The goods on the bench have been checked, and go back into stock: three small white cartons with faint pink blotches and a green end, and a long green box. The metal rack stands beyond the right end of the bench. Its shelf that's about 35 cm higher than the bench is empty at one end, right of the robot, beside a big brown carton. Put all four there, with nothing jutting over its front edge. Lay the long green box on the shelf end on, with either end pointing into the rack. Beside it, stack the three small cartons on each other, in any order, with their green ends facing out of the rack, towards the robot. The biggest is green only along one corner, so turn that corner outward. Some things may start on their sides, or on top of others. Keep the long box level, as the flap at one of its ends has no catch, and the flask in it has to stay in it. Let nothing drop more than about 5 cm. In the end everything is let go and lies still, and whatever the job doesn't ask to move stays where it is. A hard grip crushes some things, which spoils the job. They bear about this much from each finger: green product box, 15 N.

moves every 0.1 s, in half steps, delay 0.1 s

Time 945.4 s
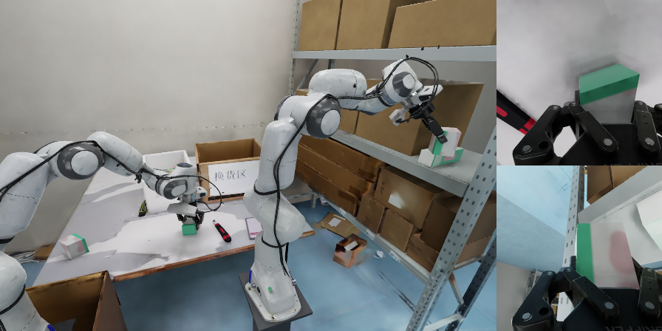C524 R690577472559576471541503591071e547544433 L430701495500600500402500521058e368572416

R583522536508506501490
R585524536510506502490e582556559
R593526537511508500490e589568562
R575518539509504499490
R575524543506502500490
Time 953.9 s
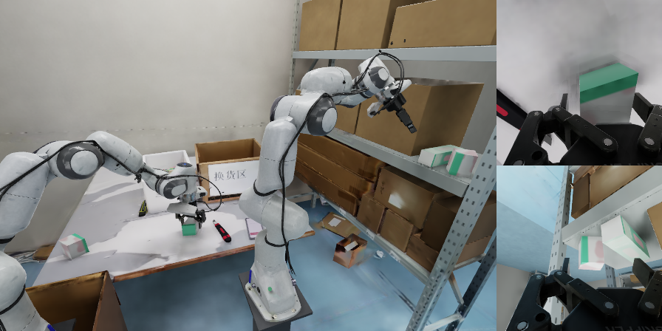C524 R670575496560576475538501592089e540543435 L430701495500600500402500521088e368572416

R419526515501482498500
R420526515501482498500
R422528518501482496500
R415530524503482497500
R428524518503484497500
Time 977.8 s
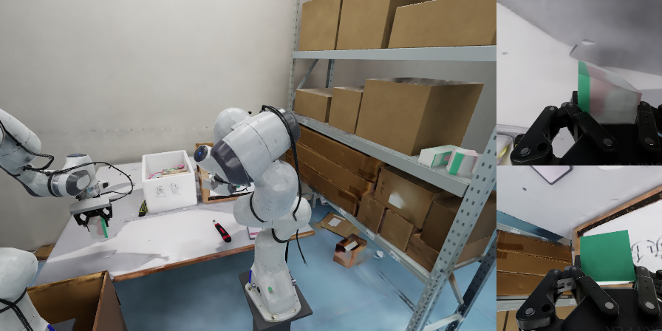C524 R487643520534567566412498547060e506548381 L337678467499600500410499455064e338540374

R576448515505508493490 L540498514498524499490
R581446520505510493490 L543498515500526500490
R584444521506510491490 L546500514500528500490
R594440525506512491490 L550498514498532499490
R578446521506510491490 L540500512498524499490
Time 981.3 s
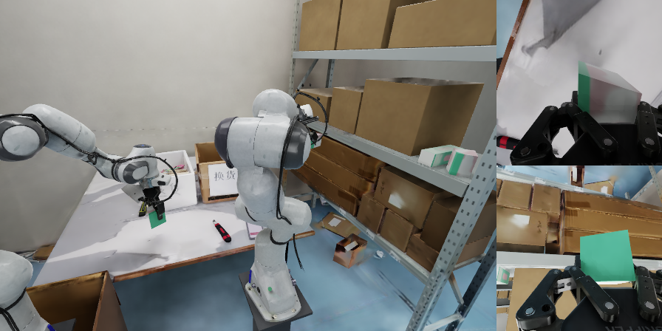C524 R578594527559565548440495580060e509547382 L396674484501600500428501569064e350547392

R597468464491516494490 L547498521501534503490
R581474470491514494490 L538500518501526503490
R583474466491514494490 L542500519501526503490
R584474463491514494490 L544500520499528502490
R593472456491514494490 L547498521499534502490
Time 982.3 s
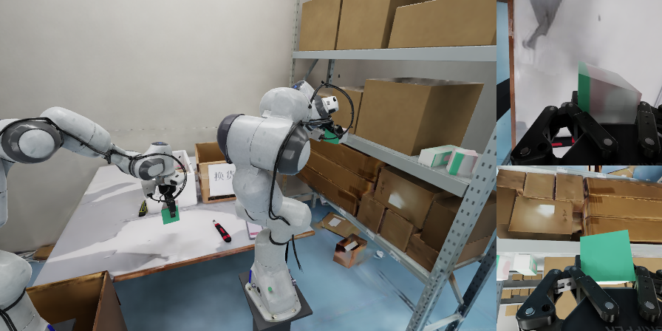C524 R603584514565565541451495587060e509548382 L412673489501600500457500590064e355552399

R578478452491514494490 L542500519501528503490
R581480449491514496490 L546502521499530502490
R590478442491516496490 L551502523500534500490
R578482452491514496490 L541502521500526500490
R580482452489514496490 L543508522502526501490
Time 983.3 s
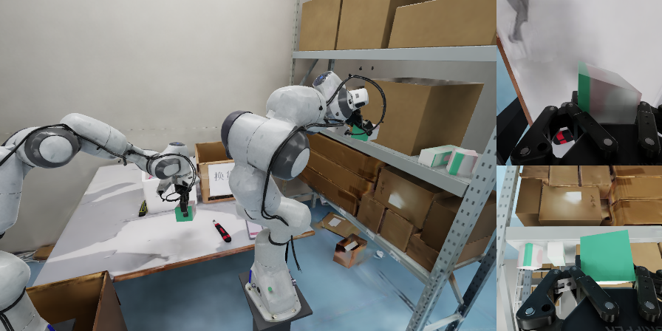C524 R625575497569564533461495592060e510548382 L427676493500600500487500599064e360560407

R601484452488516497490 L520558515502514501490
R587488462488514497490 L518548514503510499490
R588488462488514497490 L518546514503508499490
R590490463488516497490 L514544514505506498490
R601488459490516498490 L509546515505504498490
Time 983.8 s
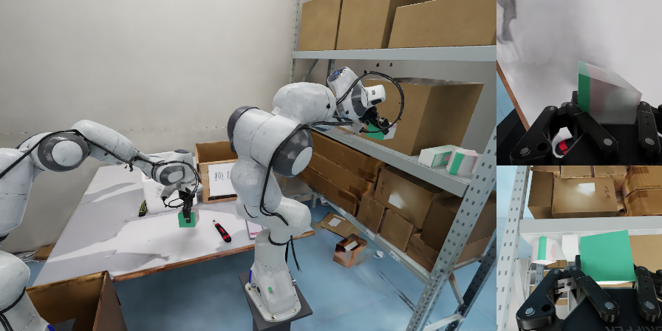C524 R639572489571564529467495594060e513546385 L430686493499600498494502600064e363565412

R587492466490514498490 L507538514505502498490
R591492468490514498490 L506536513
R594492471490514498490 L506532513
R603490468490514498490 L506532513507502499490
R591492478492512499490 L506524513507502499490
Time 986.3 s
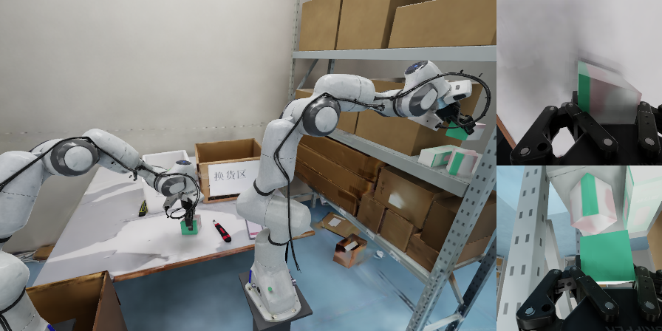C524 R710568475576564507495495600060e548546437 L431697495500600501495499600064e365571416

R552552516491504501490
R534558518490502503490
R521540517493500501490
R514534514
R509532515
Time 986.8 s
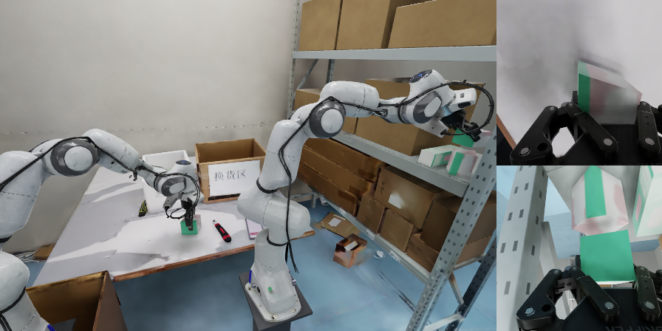C524 R717575476576565503497498600060e554550443 L431697495500600501495499600064e365571416

R507534514
R506538513
R506538513
R504538512
R504536512
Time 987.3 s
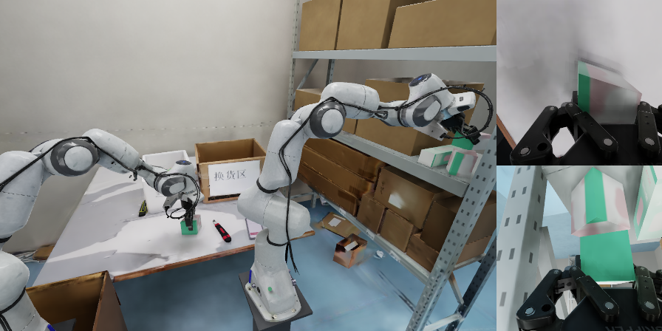C524 R717578476576564503497498600060e555550443 L431697495500600501495499600064e365571416

R504536512
R504530512
R504526512
R504522512
R504520512
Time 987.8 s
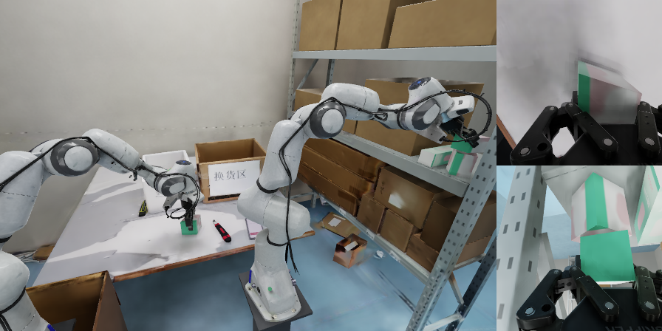C524 R717581476576564503497498600060e555550444 L431697495500600501495499600064e365571416

R504518512
R504518512
R504516510
R503510508
R503504503
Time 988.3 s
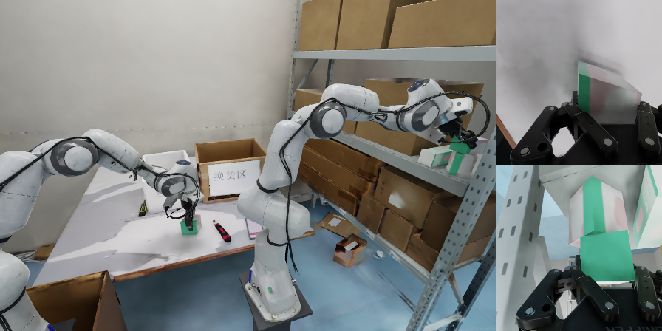C524 R717583477576565503496499600060e555551444 L431697495500600501495499600064e365571416

hold
hold
hold
R500500500498502499520 L500500500498500499525
R500500500498502499520 L500500500498500499525
R500500500498502499520 L500500500498500499525
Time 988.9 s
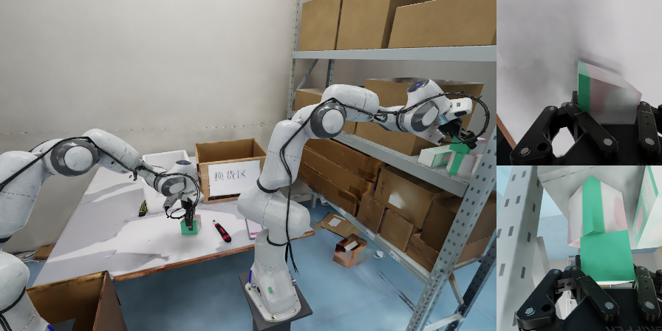C524 R717583477576565503496499600063e555551445 L431697495500600501495499600067e365571416

R500500500500502500514 L500500500498500499519
L498500499497500501506
R500494496
R500494496
R500496496
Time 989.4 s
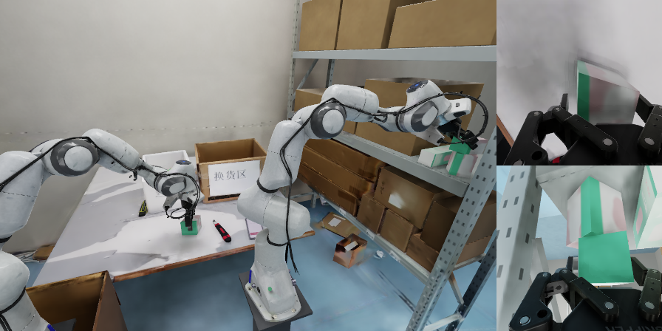C524 R718583478576564503497499600079e556551445 L430697495500600501495499600088e365571416

R500498496
hold
hold
hold
L503502499
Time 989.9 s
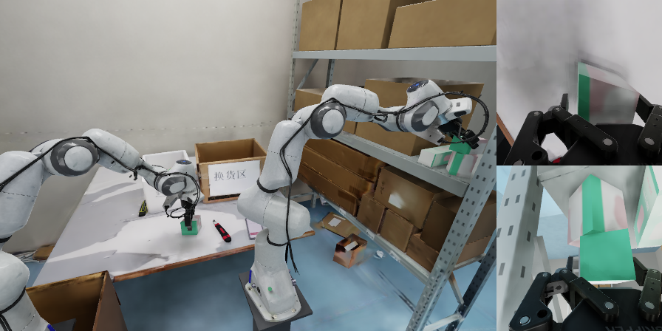C524 R718583477577564502497499600079e556551445 L430697495499600500495500600088e365571417

L504502500
L504502500
L504502500
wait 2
R480484501 L501476498
R461470500 L500452500
R427446499 L496412499501498498500
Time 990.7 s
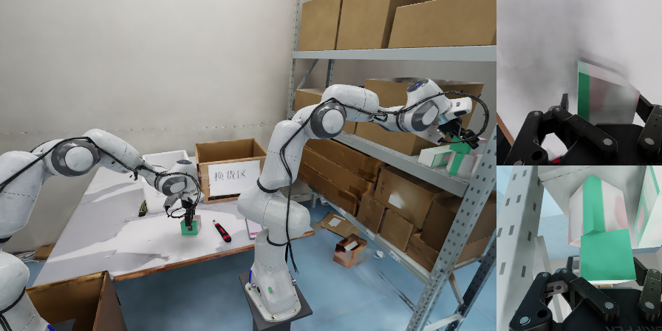C524 R717582477577564501498501600079e554550443 L431696495499600499495501600088e364570416

R398430497 L488378497
R365424493505496504500 L457354495502490501500
R345430489508494507500 L429346493501482503500
R347450488509492510500 L411366490501478503500
R359466493511488511500 L405394485502476501500
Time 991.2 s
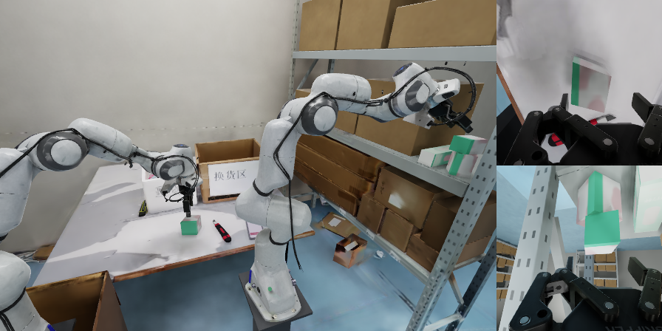C524 R701564474579562495503504600079e544543433 L427674498500600499488501599088e360563410

R372478498511488509500 L407418480502474501500
R400492507510488506500 L429448478501480503500
R412494514507488505500 L429452478501478503500
R419494515505488504500 L426450481501474503500
R419490513505490504500 L416444483501470503500
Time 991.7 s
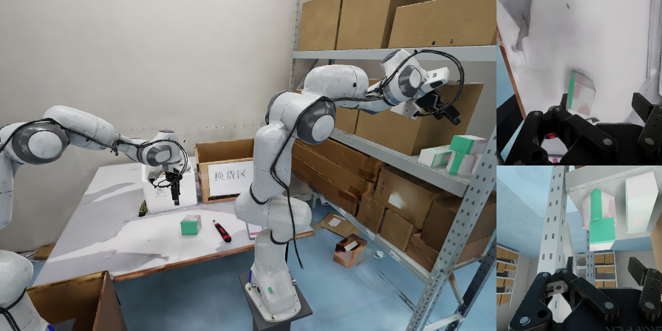C524 R686558471577564498501502600079e535540415 L414662498501600499477501597088e354554403

R430494513505492504500 L424450485501476503500
R445500512506492502500 L421448483504474501500
R461506512504492501500 L419446482504472501500
R471512512504492501500 L410442483502468501500
R473514513502492501500 L423450482501474503500
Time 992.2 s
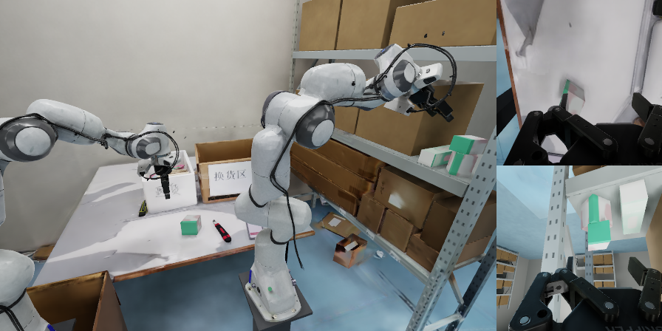C524 R681555471577564499501501600079e532540409 L402654499501600499464501593088e350550398

R475512514502492501500 L422448484501474503500
R475510514502492501500 L425450483503472503500
R478508511504492501500 L428452482502472501500
R484504507502494501500 L431456483502474501500
R493502501 L447466481502480501500
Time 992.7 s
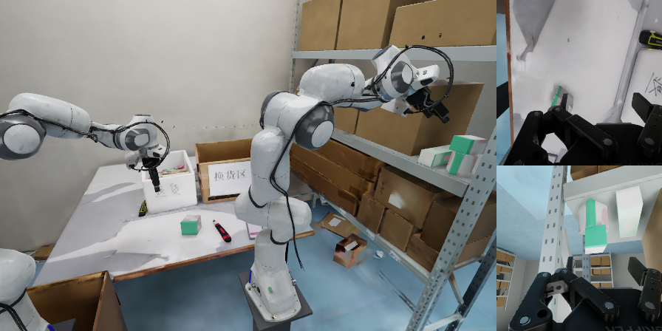C524 R678557473576565501498500600079e531540407 L390646500500600499452501588088e347547393

L454472481502482501500
L463476481502484501500
R506500502 L464478481502484501500
R506498502 L464478481502484501500
R506498500 L466480482502486501500
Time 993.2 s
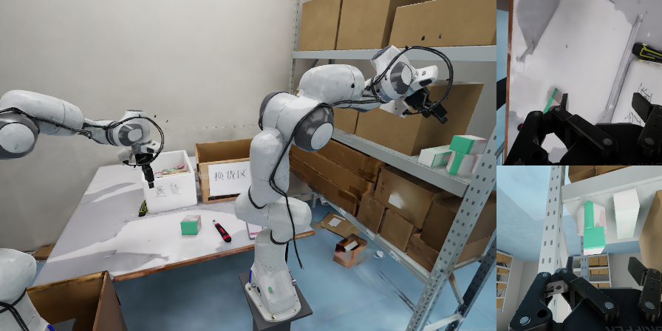C524 R677557473576565503497499600079e531540406 L385642500500600499447501585088e346546390

R506498500 L468480483504486501500
R506498500 L468480483504486501500
R506498500 L469482481502486501500
R506498500 L473484481502488501500
R506498500 L477488482502490501500
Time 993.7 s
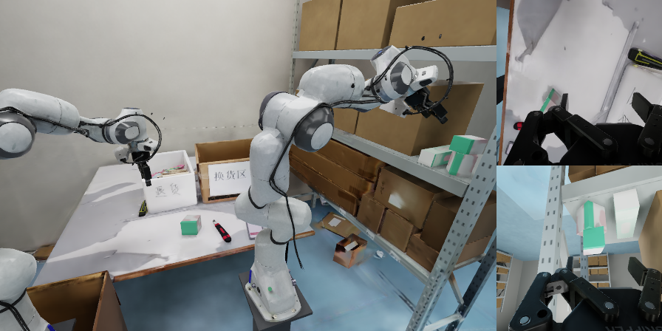C524 R677557473576565503497500600079e531540406 L381640500500600499444501583088e345545389

R506498500 L481490482502492501500
R506498500 L484492481502492501500
R506498500 L486492481502492501500
R506498500 L486492481502492501500
R504498501 L487492484502494501500
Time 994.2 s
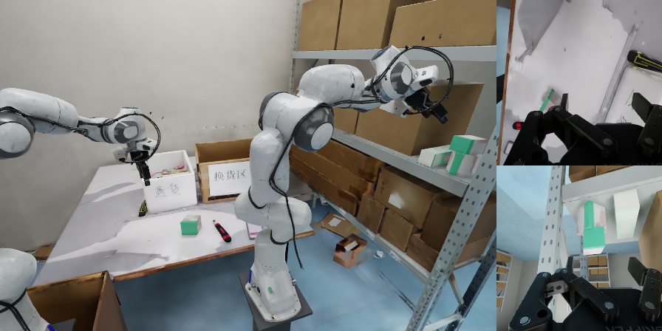C524 R677557473576565502497500600079e531540406 L380639500500600499442501581088e345545388

R504498501 L492494488
L496496494
hold
L505504504
L505504509
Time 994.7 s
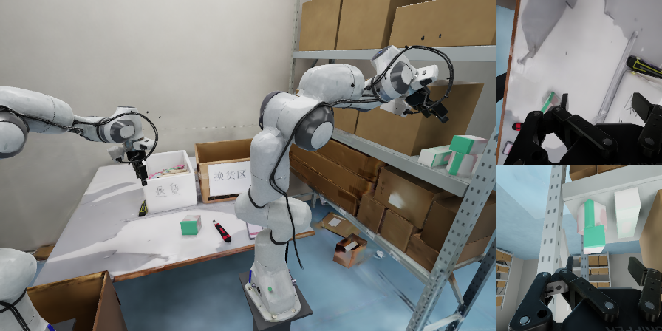C524 R678557473576565502497501600079e531540407 L378638497500600499440500580088e345543385

L505504509
L505504509
L506504507
L504504506
L504504506
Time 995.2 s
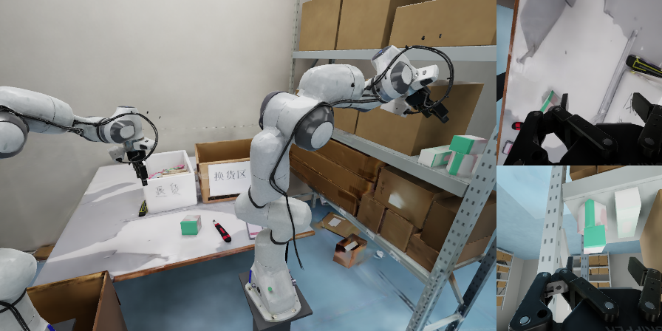C524 R678557473576565502497501600079e531540407 L379638497500600500441500580088e345543385

L502504505
L502504505
L500502504
L500500504
L500498504
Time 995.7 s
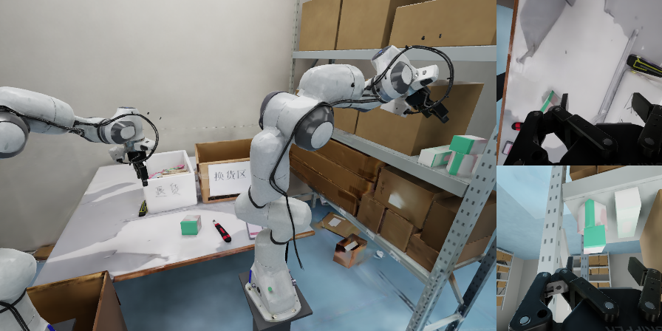C524 R678557473576565502497501600079e531540407 L379639498500600500441500580088e345544386

L500496504
L501496503
hold
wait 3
R475506507502498501510
R452510511502494501510
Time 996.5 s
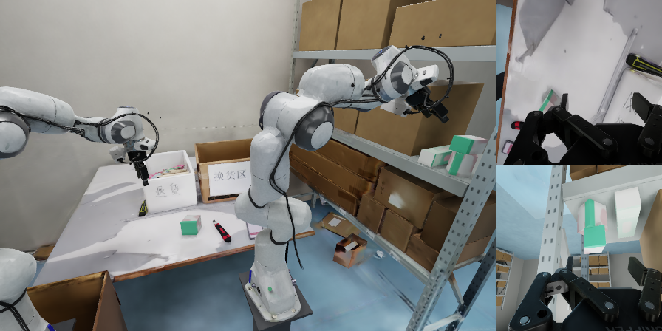C524 R678557473576565502497501600079e530540406 L379638498500600500441500580088e345544386

R425516519502490501509
R400522518502488501500
R392522510503488499500
R384520503501488498500
R383522500501486498500
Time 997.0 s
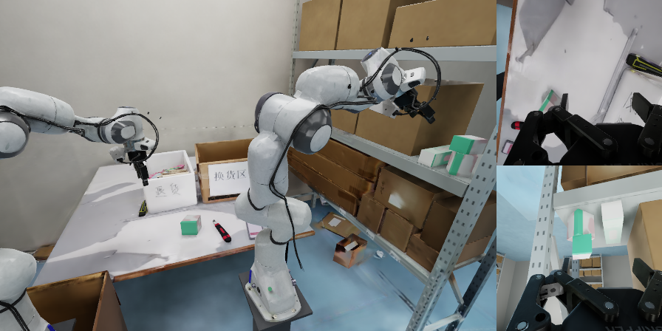C524 R666559479575566508490499600089e527541400 L379638498500600500441500580088e345544386

R381522502499486497500
R405518496499490497500
R407520495498492495500
R405520496498492495500
R397524499498490495500
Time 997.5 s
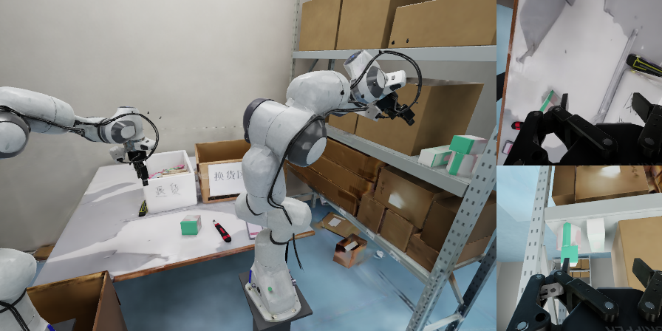C524 R650562483574566515481499598089e520543389 L379638498500600500441500580088e345544386

R413518495498494495500
R412518495498494495500
R410518494498492495500
R400520496498490495500
R417518492500494494500
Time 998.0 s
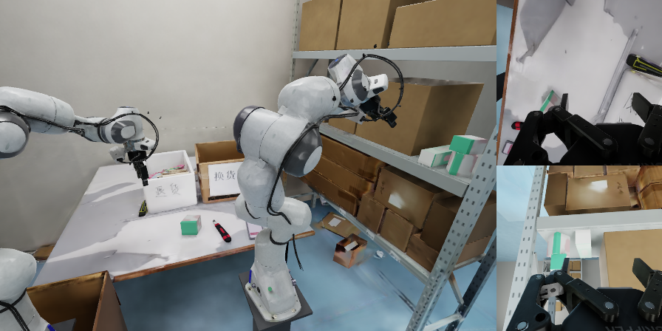C524 R635565487572566520474499597089e516547382 L379638498500600500441500580088e345544386

R412518493500494494500
R410520494500492494500
R399522498498492495500
R416518494500494496500
R413518497500492496500
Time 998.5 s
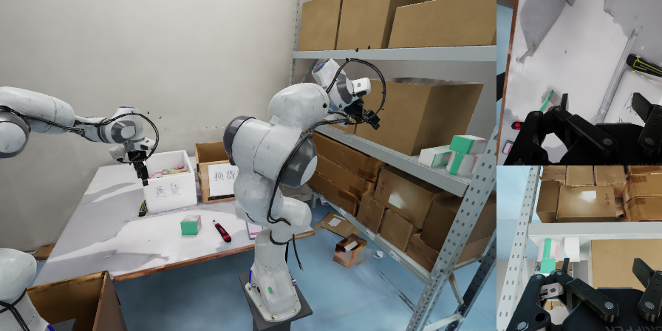C524 R621568490571566524468500595089e512551376 L379638498500600500441500580088e345544386

R408520499501490496500
R397524504501490498500
R412520499503492499500
R408522498502492501500
R406524499502490501500
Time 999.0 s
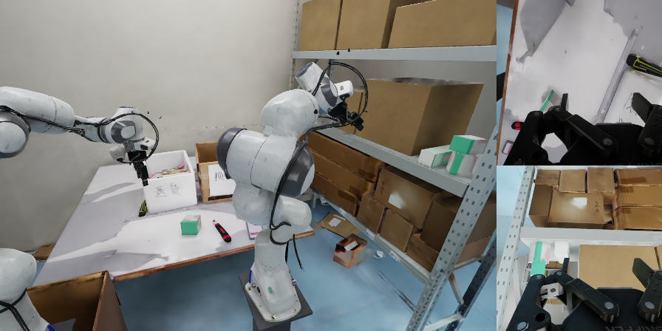C524 R607570493571565529462501592089e509555370 L379638498500600500441500580088e345544386

R396528501502488501500
R413524497502492501500
R412528495504492501500
R408530493504492501500
R398532496504490501500
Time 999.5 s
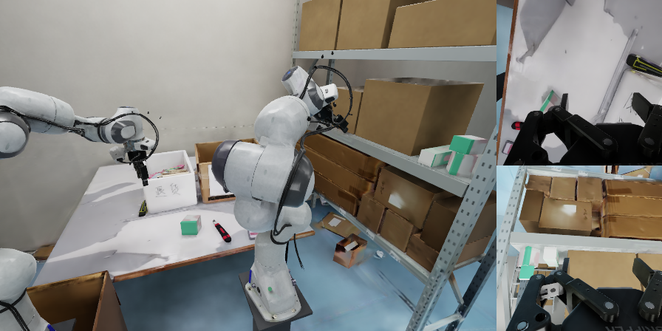C524 R593574496568565534455501589089e508559365 L379638498500600500441500580088e345544386

R415526492503492499500
R414528489503490499500
R412532488503490499500
R402536491502490501500
R421530488504492500500
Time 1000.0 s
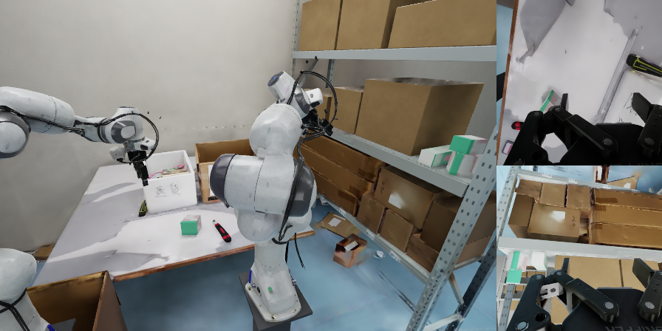C524 R578578499565565539448501586089e508564360 L379638498500600500441500580088e345544386

R420530485504492500500
R418534484504492500500
R407538484502490501500
R422532484503492499500
R423532482503492499500
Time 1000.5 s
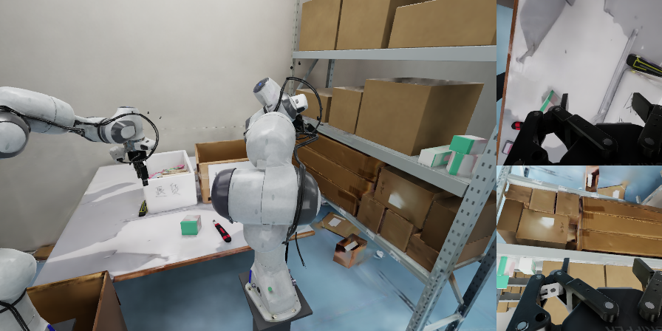C524 R563583501562566543442501582089e510568356 L379638498500600500441500580088e345544386

R421536481504492500500
R412540482504490500500
R430534480504494500500
R430536476504492500500
R428538475504492500500
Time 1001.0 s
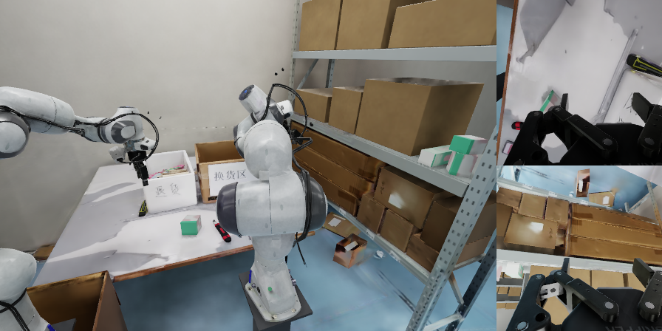C524 R549589501559566548436501577089e513572352 L379638498500600500441500580088e345544386

R419542476504490500500
R436534476504494500500
R436536476505494498500
R434540476504492500500
R424544476504490500500
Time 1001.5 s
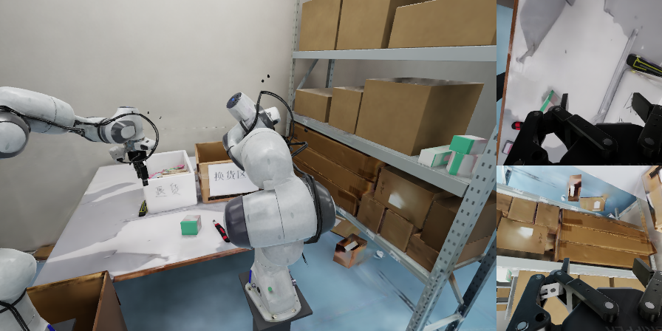C524 R535595501555566552431501572089e517575350 L379638498500600500441500580088e345544386

R443536475504494500500
R441538474505494498500
R440540473505492498500
R431546472504492500500
R448536475506494500500
